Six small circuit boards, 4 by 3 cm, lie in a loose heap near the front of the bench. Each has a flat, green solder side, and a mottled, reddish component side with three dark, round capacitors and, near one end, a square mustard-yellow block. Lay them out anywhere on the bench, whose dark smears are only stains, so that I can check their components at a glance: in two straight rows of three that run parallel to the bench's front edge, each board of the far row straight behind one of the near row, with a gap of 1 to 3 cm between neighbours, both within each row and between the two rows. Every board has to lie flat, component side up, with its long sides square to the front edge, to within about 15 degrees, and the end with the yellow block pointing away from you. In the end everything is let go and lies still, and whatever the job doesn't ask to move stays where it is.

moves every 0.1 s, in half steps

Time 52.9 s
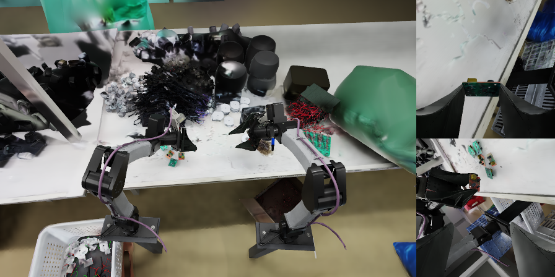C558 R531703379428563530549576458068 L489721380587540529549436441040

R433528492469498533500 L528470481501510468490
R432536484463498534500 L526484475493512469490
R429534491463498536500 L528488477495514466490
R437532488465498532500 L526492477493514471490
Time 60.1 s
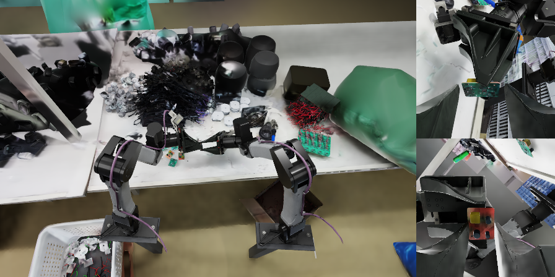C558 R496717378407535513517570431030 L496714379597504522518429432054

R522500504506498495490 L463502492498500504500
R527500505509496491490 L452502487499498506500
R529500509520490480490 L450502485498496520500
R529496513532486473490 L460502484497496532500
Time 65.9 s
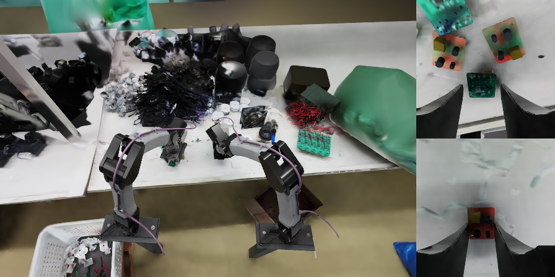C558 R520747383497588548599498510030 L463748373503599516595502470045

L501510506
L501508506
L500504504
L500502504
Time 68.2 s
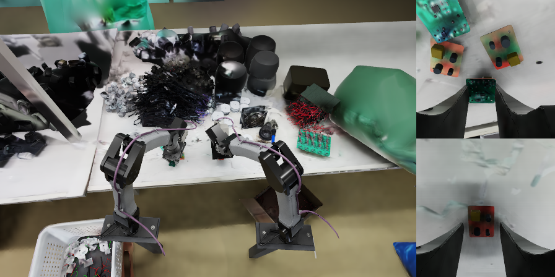C558 R519747383497588548599498510044 L464749373503599517595502470030

R482434522509498507500 L506440518506500495490
R486424517511496509500 L512418521507500491490
R494438501513484513505 L528418523507498471490
R494438497520474520505 L540422522506496455490
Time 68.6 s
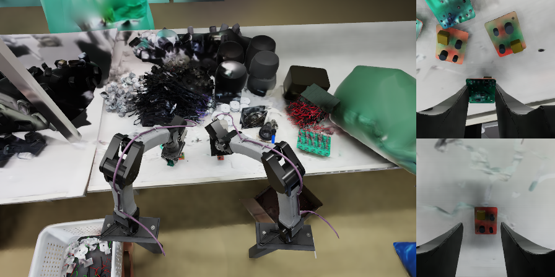C558 R518741385493585552599501513047 L463745372503599513596501471030

R494446484522464524510 L552426513500496442490
R503462472518458522508 L563430506498496434490
R505474467516456521512 L572428501495498430490
R505476467514454521508 L574428495493498428490
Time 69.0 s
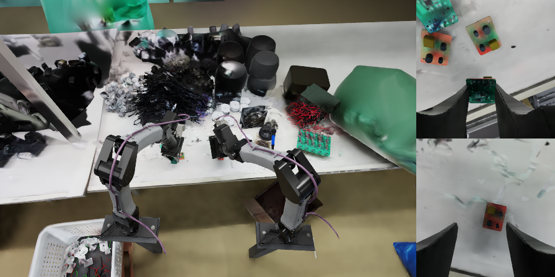C558 R516736383475577558595509529058 L467741373523597511595481474030

R501468472518454522512 L573428489491498429490
R496462474520452524508 L573428487491496429490
R494458475521452526511 L573424487491496427490
R491460473521452526507 L573418487491496427490
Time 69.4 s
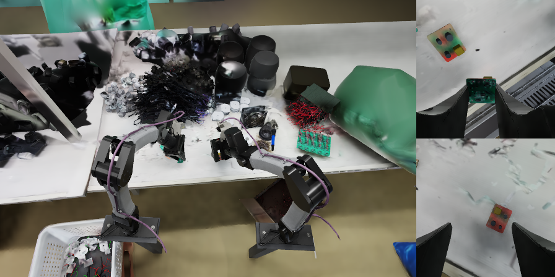C558 R516732380452565560585516551074 L476737373552585508584451479030

R491460471521452526500 L569416485489496427490
R491460469523450526500 L569412483487496427490
R491458467523450526500 L565410482485496427490
R491458465525450526500 L562408480485498427490
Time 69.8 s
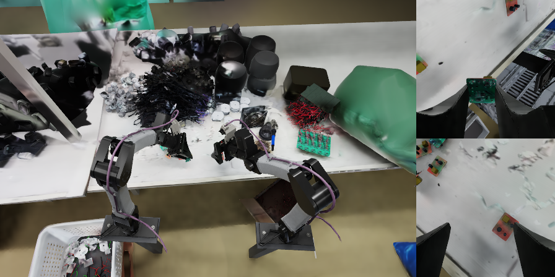C558 R515728379436552556572518567076 L484733373571569509570430483030

R488458463525448528500 L560406476483498427490
R490458463525448528500 L556406474481500429490
R492460461523448526500 L551404469475502430490
R492462459523448526500 L549406465473504432490
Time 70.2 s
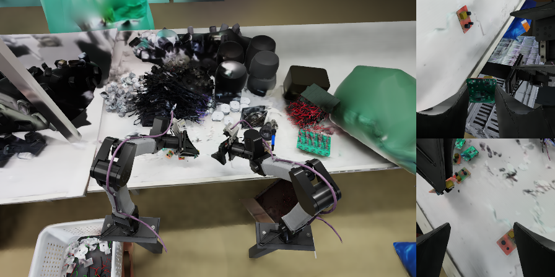C558 R513721377417533545552516584076 L493725375591538515541410483030

R492466457523448526500 L544416460466506435490
R494474454520448524500 L542432456458510440490
R495486450518448522500 L534460453449514451490
R497488450516448523500 L522478458444516461490
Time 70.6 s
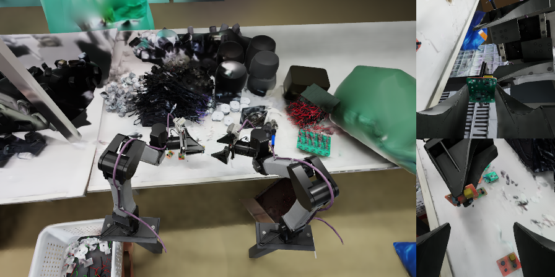C558 R511715375407516532533508594076 L499716374598509516512403480030

R499490452516448521500 L511486467452514477490
R503494451514450521500 L506488475461514490490
R498498458508460515500 L504486480476514496490
R495504464497470506500 L504484482490512497490
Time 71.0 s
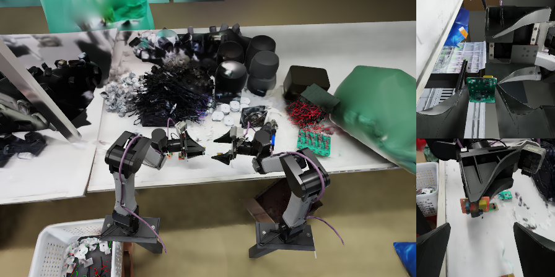C558 R509713371401501511511498599076 L500716373599502515502400499030

R492502475494480503500 L504486482494512499490
R489492485500486504500 L504486482498512498490
R487492491502490504500 L503488486500510498490
R483494490500492502500 L501488492502508498490
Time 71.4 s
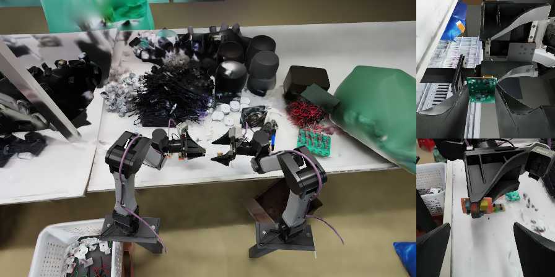C558 R508713370400501507507500600076 L501716371599502511502400502030

R485492491500492502500 L500488496
R491492495502494502500 L500488500
R496494496 L500490504
R497494494 L501490506
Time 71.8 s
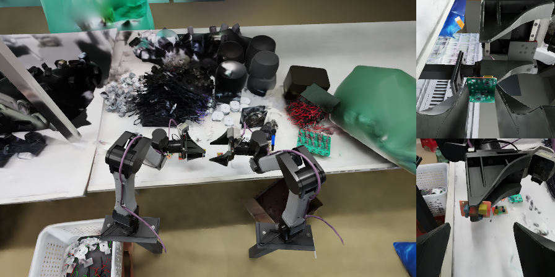C558 R506713370400500505505500600076 L501716370600502509502400503030

R499494494 L501490506
R500494496 L501490506
R500494496 L501490506
R500494496 L500492504
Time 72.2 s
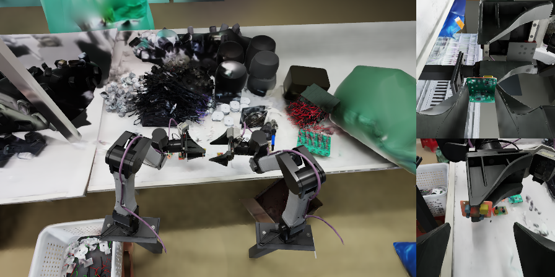C558 R506713370400500505505500600076 L501715370600501509501400502030

R500496496 L500494502
R500496496 L500496502
hold
hold
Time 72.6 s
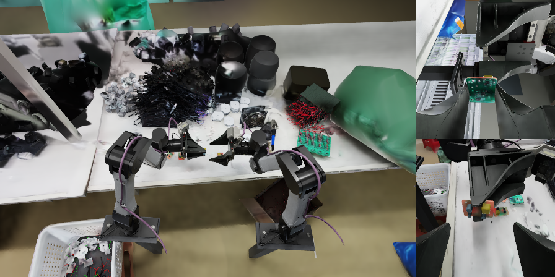C558 R506713369400500504504499600076 L501714370600501509501400501030

hold
hold
hold
R490498497500504498500
R480496496500506496500
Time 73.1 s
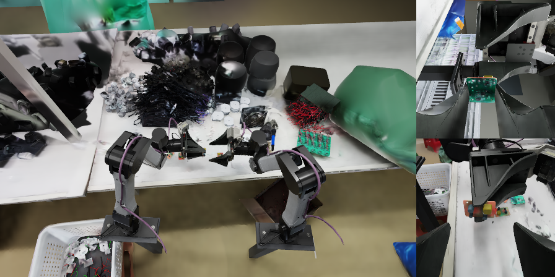C558 R505713368400501503503501600076 L501714370600501509501400501030

R475496494500508496500
R478486502504512498500
R483480510506512499500
R485482511508510499500
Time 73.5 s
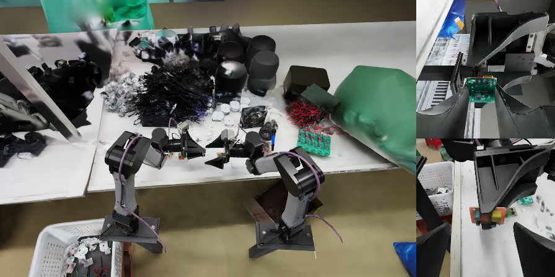C558 R501714366400503504504504600076 L501714370600501509501400501030

R489482513508508499500
R491484511508508501500
R491484511508506501500
R491486509506506501500
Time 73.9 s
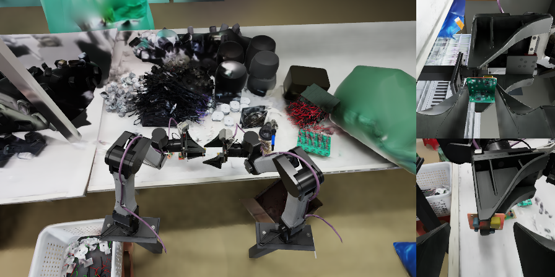C558 R499714367400503505505503600076 L501714370600501509501400501030

R491486509506506501500
R495490509504506500500
R499492508506506499500
R501492508504506500500
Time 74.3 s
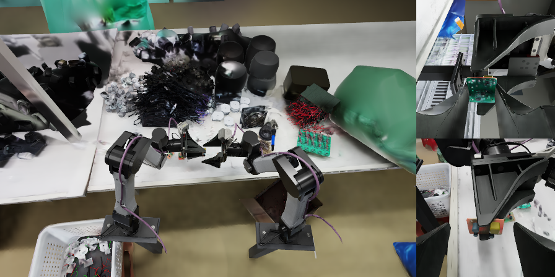C558 R498713367400503505505502600076 L501714370600501509501400501030

R501494508504504500500
R501494506
R501492506
R500492504
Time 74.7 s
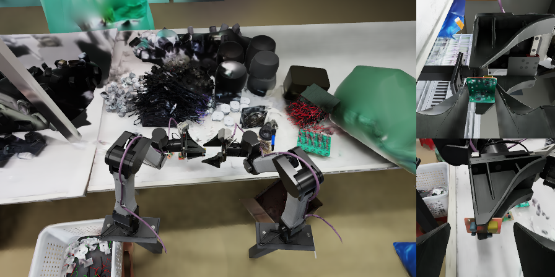C558 R498713368400503507507502600076 L501714370600501509501400501030

R500490502
R500492500
R500494500
hold
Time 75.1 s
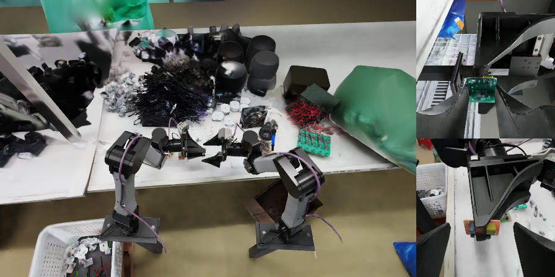C558 R498712368400503507507500600076 L501714370600501509501400501030

hold
hold
R500500500500500500460
R500500500500500500460
R500500500500500500460
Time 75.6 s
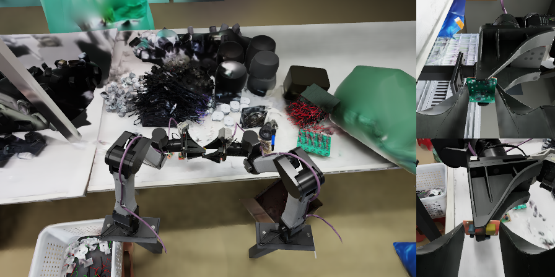C558 R498712368400503507507500600040 L501714370600501508501400501030

R500500498500500500478
R500500498500500500478
R500500498500500500478
hold
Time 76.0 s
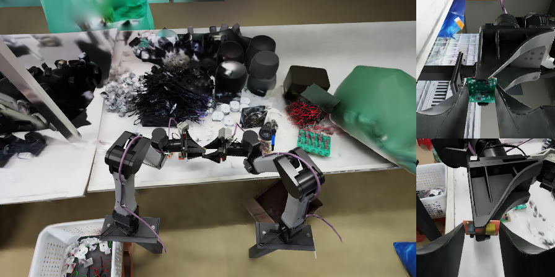C558 R498712368400503507507500600040 L501714370600501508501400501030

L500500500500500500516
L500500500500500500516
L500500500500500500511
hold
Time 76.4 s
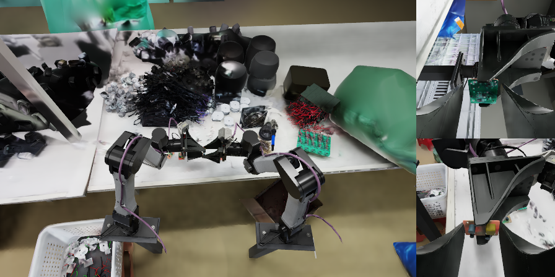C558 R498712368400503507507500600040 L501714370600501508501400501045

R502504502
R502504502
R510504501 L490500501
R518504500 L478500502
R522506500499500492490 L464502501502500504500
R526510497498498484490 L452502499505500508500
R523516508503498472490 L451504489516504519500
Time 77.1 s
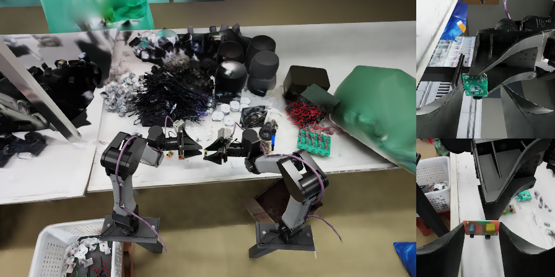C558 R500715366401512507507507599040 L496714372599504511504400502045

R516514517512494463490 L454508478529508527500
R507506529524492459490 L453504474549514529500
R502502540532492461490 L452496485567516528500
R500508542534490459490 L451494493575516529500
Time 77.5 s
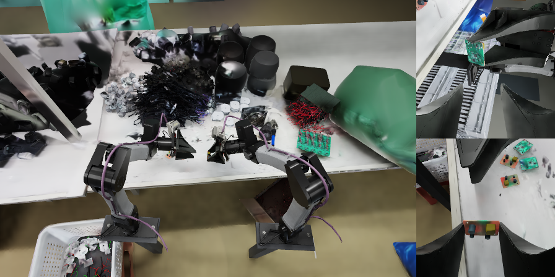C558 R503719367406535503507510599040 L490715368597521508521402500045

R496518539530490457490 L451496497575516529500
R496530539526490455490 L452502501575516531500
R498548538517490452490 L450506507572514533500
R501556536513492448490 L448508507566512536500
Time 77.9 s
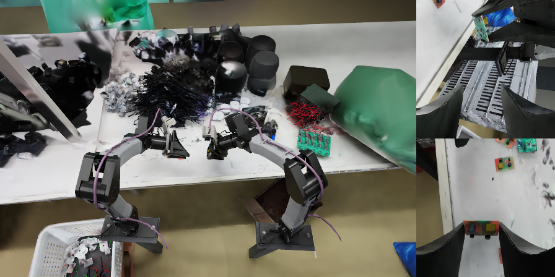C558 R503720370418557502503501600040 L482713365593535508536411473045

R502556538513492448490 L448508507562510536500
R502552538511492449490 L448508507558510537500
R503554536509494447490 L446508505552508537500
R503556536509494447490 L446510505548508540500
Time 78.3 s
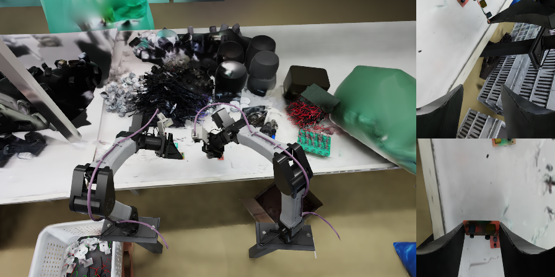C558 R503726373440580500498498600040 L474713363585550516550432446045

R505556534509494445490 L444508505546506540500
R505556534507494445490 L444508505544506540500
R507558533507496445490 L442508504542506540500
R507560531507496445490 L442512500540506540500
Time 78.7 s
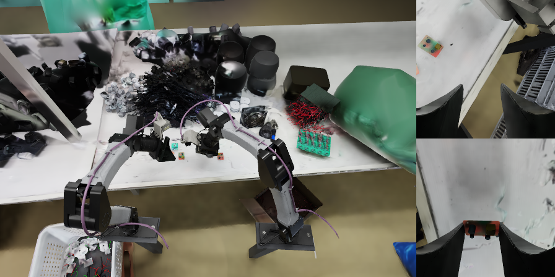C558 R504732376466594500493498600040 L467711363575561527559459430045

R511560529505496445490 L441516496536504541500
R509556527505496447490 L443522491534504541500
R509552527505496447490 L444532483528504541500
R508556521504498463490 L454538484517502534500
